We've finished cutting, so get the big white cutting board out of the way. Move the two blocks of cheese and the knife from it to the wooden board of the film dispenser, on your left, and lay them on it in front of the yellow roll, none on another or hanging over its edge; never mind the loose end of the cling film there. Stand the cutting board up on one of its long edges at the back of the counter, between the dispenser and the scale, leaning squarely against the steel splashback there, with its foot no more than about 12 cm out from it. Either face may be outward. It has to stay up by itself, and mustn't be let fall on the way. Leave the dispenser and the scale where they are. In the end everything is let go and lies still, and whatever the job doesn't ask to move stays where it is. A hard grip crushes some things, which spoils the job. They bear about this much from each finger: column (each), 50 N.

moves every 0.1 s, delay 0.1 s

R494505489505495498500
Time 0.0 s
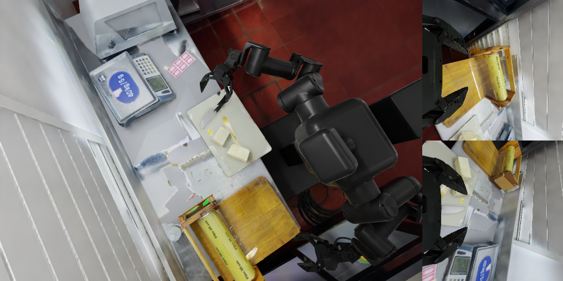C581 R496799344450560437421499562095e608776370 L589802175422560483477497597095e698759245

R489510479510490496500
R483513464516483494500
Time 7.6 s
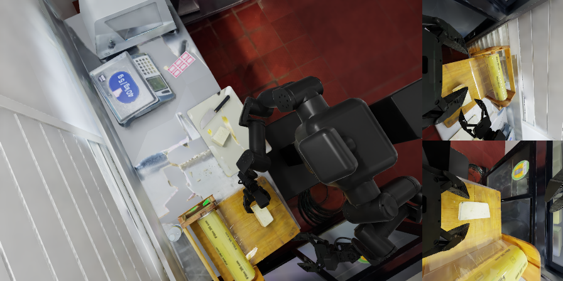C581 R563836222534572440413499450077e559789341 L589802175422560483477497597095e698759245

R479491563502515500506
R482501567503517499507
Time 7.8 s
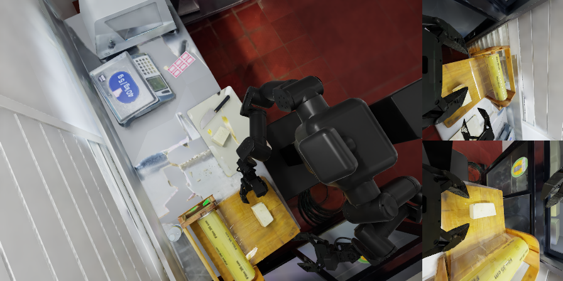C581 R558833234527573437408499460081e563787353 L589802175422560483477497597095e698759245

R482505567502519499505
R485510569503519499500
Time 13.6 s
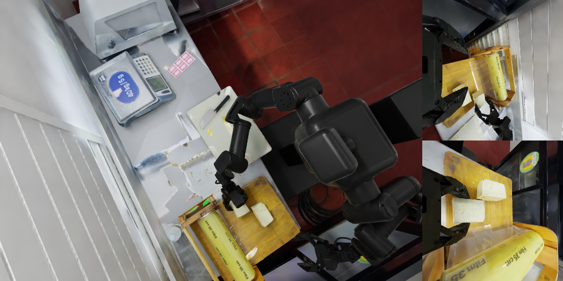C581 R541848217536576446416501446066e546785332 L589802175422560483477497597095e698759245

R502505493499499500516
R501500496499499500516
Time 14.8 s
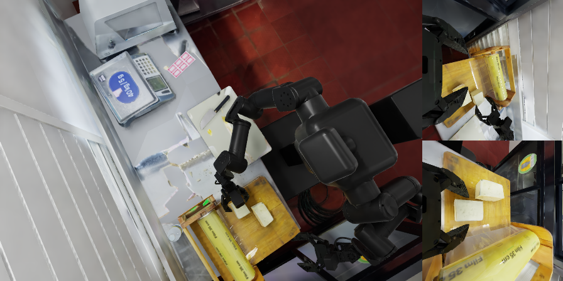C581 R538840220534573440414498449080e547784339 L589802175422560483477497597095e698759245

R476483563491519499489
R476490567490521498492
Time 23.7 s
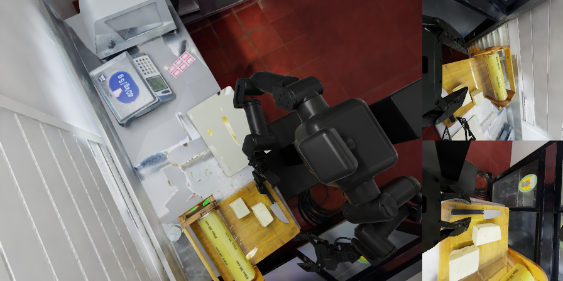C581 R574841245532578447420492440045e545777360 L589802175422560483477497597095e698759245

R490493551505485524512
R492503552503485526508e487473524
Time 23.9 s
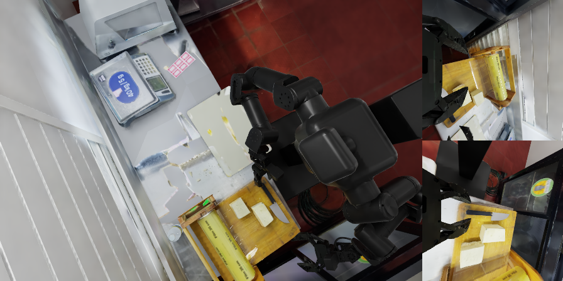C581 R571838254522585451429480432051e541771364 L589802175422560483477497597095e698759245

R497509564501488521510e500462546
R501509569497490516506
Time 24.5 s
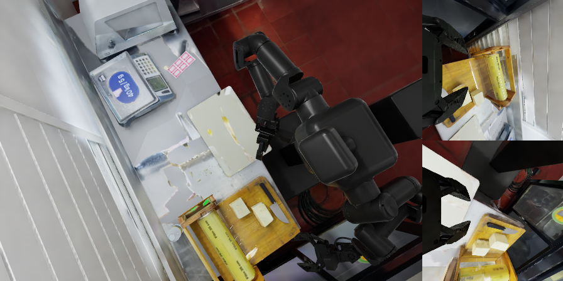C581 R568841290503579439456446428064e543736392 L589802175422560483477497597095e698759245

R493512580493496508500
R494513577492498508500
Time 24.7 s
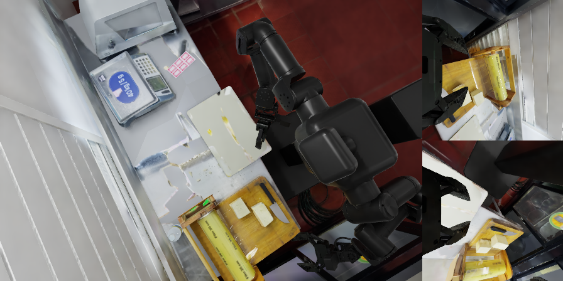C581 R567842301501575434461440431065e545727395 L589802175422560483477497597095e698759245

R495515572492501508500
R497515568492503507500
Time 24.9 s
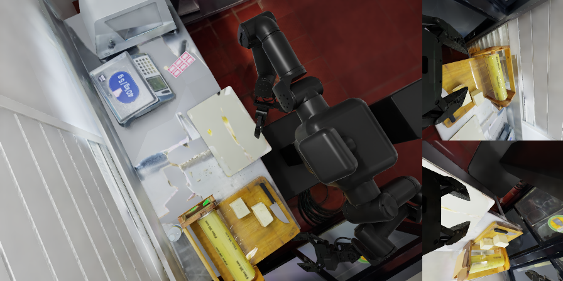C581 R564844318495568427466430437065e546722396 L589802175422560483477497597095e698759245

R499517559492507507500
R500520553491510506500
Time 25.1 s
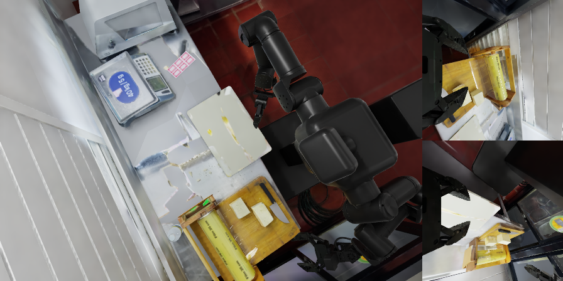C581 R562847331487562422468423444065e547726396 L589802175422560483477497597095e698759245

R503524542491515505500
R502528536492519505500
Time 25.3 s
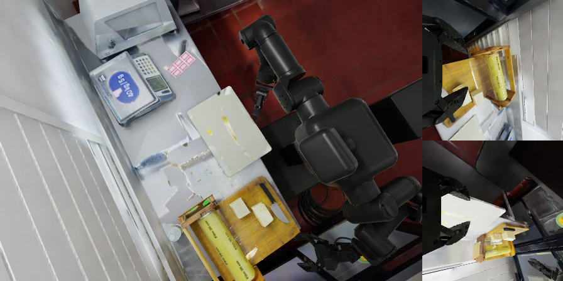C581 R559851340475555420466418454065e549734395 L589802175422560483477497597095e698759245

R507530526492519503500e527554493
R506532522493517503500e534550492
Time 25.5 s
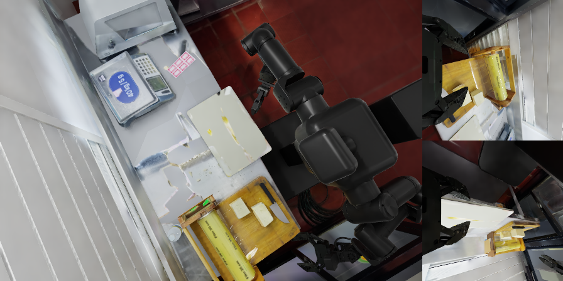C581 R559857345462548421463414465065e553745394 L589802175422560483477497597095e698759245

R506527517495512502500
R508524509498506500500
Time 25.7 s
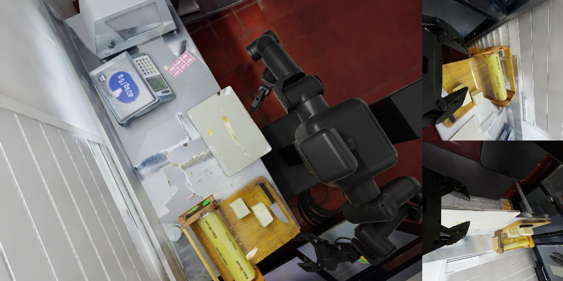C581 R560862350454544423461412472065e558753392 L589802175422560483477497597095e698759245

R501513503499503500500
R500504499
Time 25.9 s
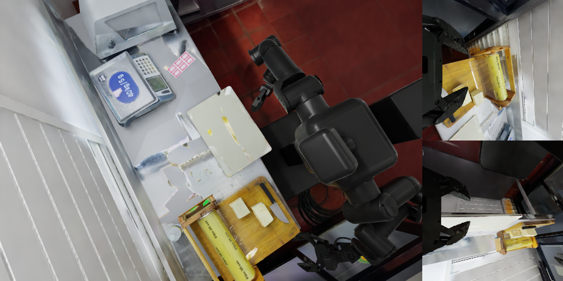C581 R560866350452544424460412474065e560756391 L589802175422560483477497597095e698759245

hold
hold
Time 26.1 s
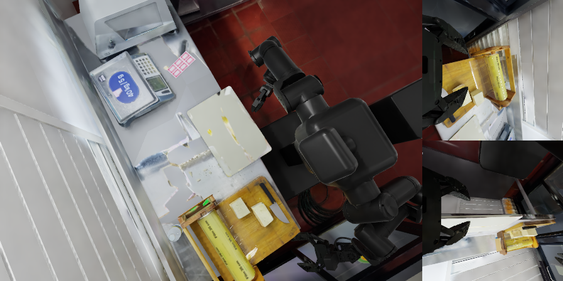C581 R560866350452544424460412474065e561757391 L589802175422560483477497597095e698759245

hold
R490500492
R481500483
R472499476
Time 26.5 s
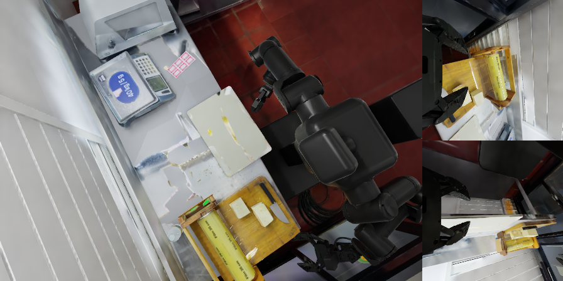C581 R558866347452545424460412474065e559756391 L589802175422560483477497597095e698759245

R470499475
R470498475
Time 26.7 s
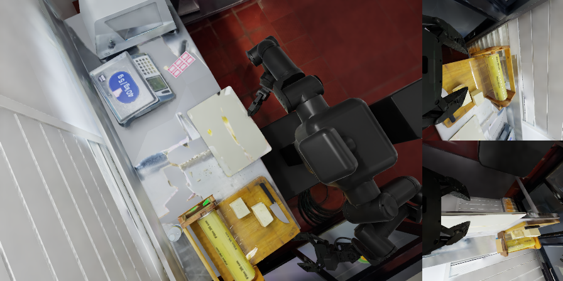C581 R553867342452545424460412474065e557755390 L589802175422560483477497597095e698759245

R471497475
R481486485499500503475e497489505
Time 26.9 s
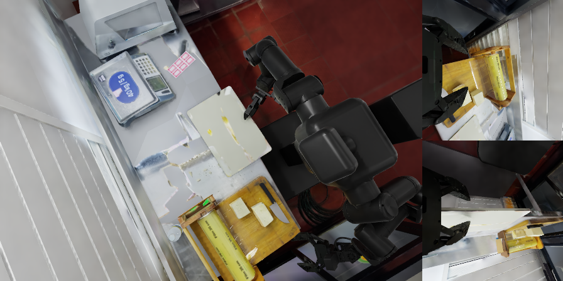C581 R547867337452545424460412474065e555754390 L589802175422560483477497597095e698759245

R491475494498500504475e500483509
R500470504498500503460
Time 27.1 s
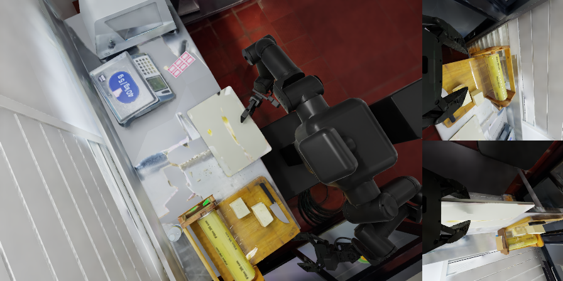C581 R545862335451542424462411475049e555751392 L589802175422560483477497597095e698759245

R499464501497500505471
R492460498496500507470
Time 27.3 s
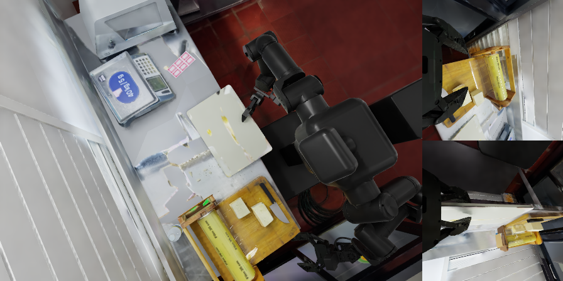C581 R545856336449540423465409476028e554747393 L589802175422560483477497597095e698759245

R489458496495500507481
R472468488497500505479
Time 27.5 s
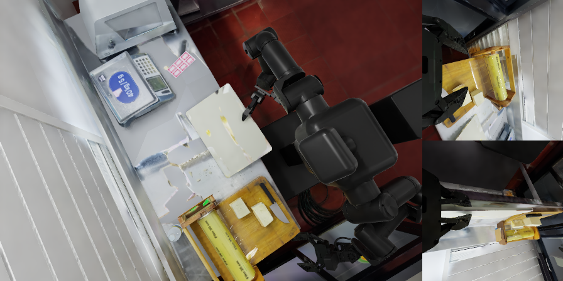C581 R543847335447534422469407480017e553743395 L589802175422560483477497597095e698759245

R457478480498500503484
R444484473498501503486
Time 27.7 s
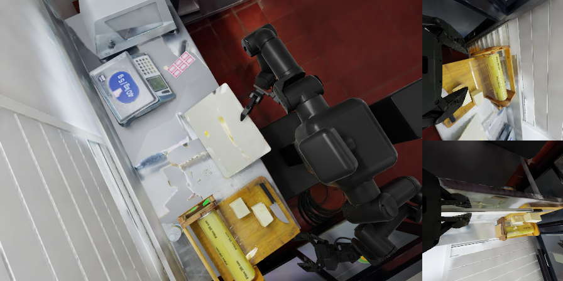C581 R537844331447533422470407481013e550740395 L589802175422560483477497597095e698759245

R441489472499501502488
R441493471500501501489
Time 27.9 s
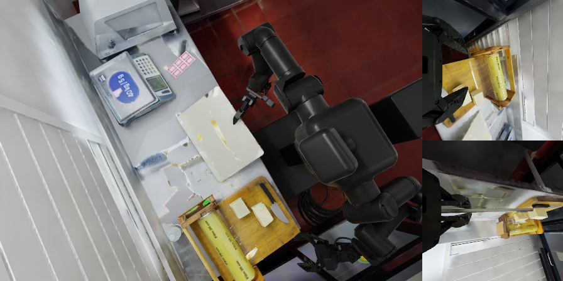C581 R526842325447533422470406481011e548738394 L589802175422560483477497597095e698759245

R441495471500502502489
R441495471499502502489
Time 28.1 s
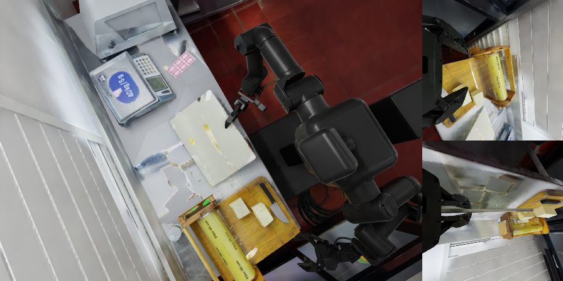C581 R515842320446533423470406481011e546737393 L589802175422560483477497597095e698759245

R442496471
R442496471
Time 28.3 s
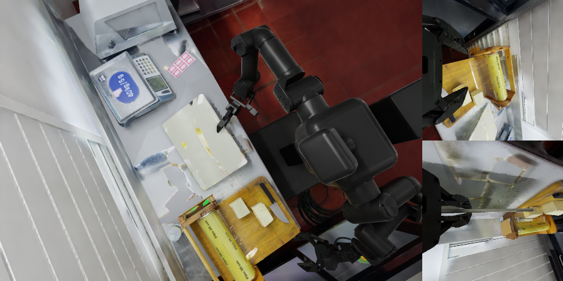C581 R504842314446533423470406481011e544739392 L589802175422560483477497597095e698759245

R442496471499502502490e498515493
R445495472499503501490e499517493
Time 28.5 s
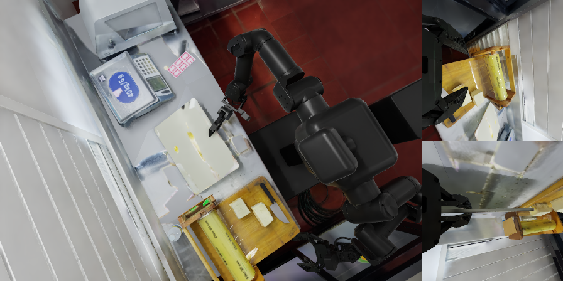C581 R493841308445532423470406482011e544741390 L589802175422560483477497597095e698759245

R450496475
R456494477500502500490
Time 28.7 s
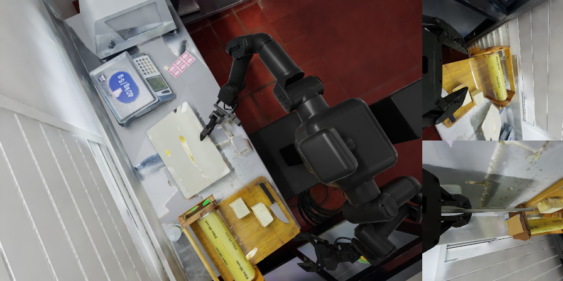C581 R484842303444533424469406482011e543745389 L589802175422560483477497597095e698759245

R456491478501503499490
R462485480502503497490
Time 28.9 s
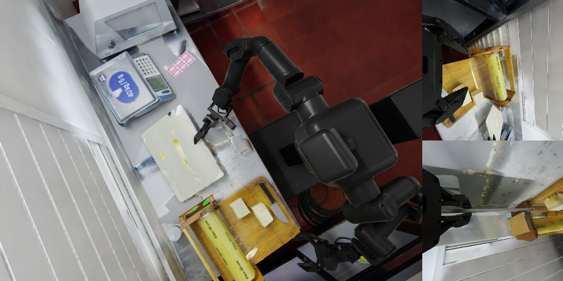C581 R476841298443534425468407482011e541746387 L589802175422560483477497597095e698759245

R465480482503503495490
R471471486505501491490
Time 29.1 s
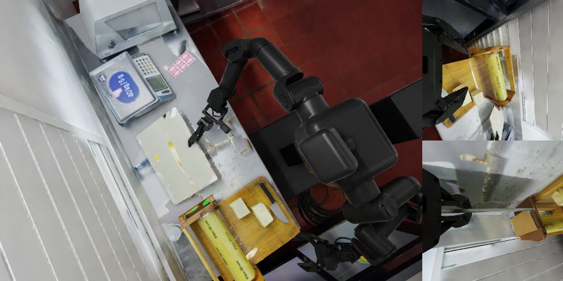C581 R471839295443538427464409480012e540746386 L589802175422560483477497597095e698759245

R475463489507500488490
R473458489508500487490
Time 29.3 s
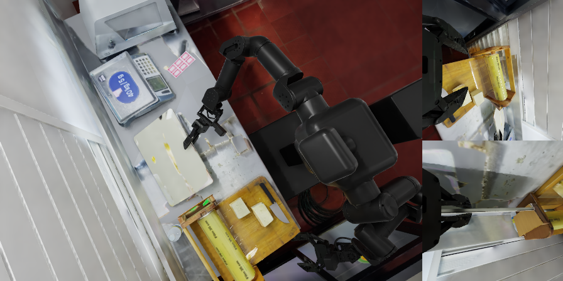C581 R466832292448549430454415475012e538741387 L589802175422560483477497597095e698759245

R471456488508500486490
R468457486508500485490
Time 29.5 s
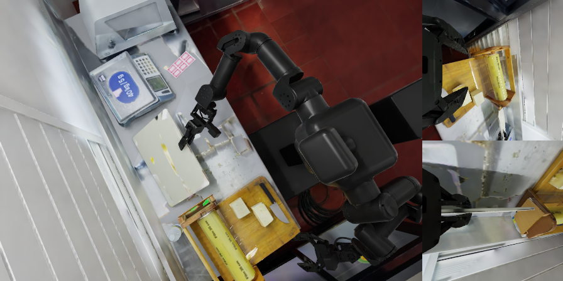C581 R462827290453557432446421471013e536737387 L589802175422560483477497597095e698759245

R466459485508500486490
R462461482507501487514e483519478
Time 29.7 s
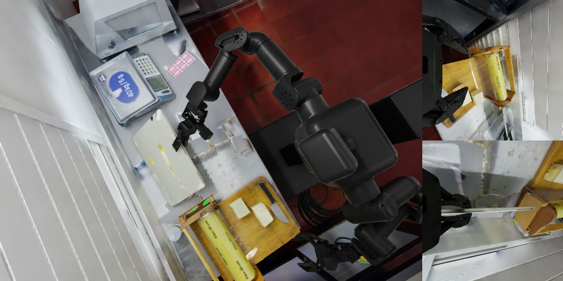C581 R456819287464569438435433463012e533737384 L589802175422560483477497597095e698759245

R460463481507501487500e478525468
R455465477505504493511
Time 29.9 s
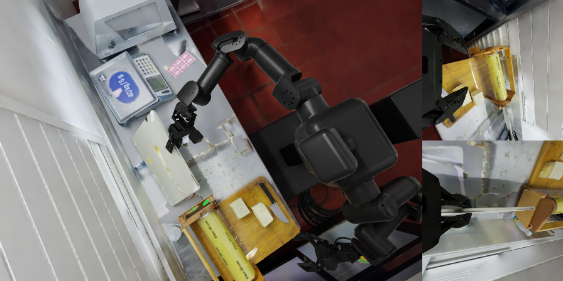C581 R450814285473578444427445458021e529741378 L589802175422560483477497597095e698759245

R450460471505505500500
R452464469504505507509
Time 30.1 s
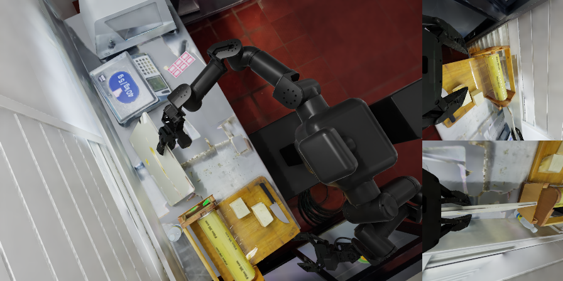C581 R441809281472582450425449458025e524744371 L589802175422560483477497597095e698759245

R453469468503506512508
R459477473503507513511
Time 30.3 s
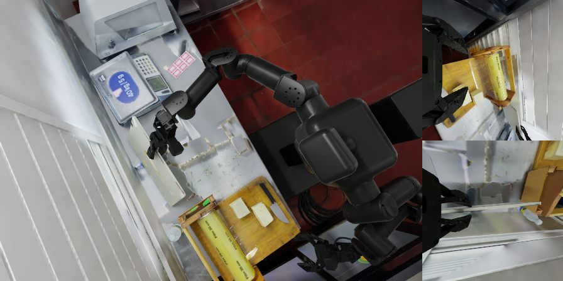C581 R431803275463580453427444460031e520746363 L589802175422560483477497597095e698759245

R463482475503506512507
R467487478503506511508e490509467
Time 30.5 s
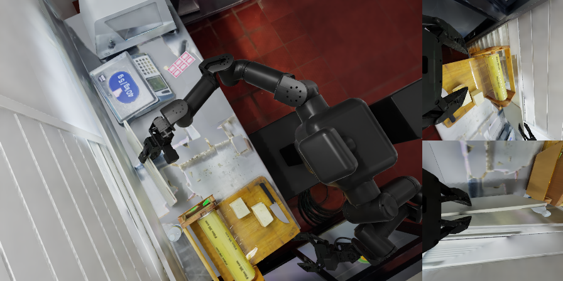C581 R423800271454578457431439462037e517747356 L589802175422560483477497597095e698759245

R469489480503506510505e492509467
R474494481501505508506
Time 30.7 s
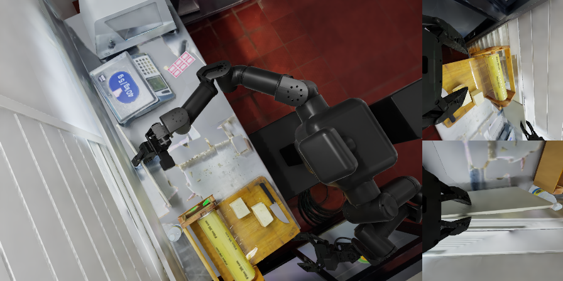C581 R417798267446575462434434464040e515749350 L589802175422560483477497597095e698759245

R475495483501504507500
R477498485501503506508
